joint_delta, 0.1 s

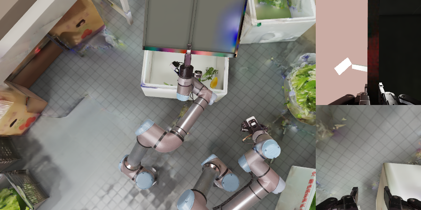R joints 44 -127 110 -94 -71 -41, 371 -346 432, 48 -2 -88, 2 100 -1, 48. L joints 53 -48 60 -240 -69 -66, 743 16 669, 71 -7 70, 70 -7 -71, 17. Camera 259 113 1722, 17 6 -98, 1 -100 -6

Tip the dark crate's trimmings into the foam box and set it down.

L508547434377429540483
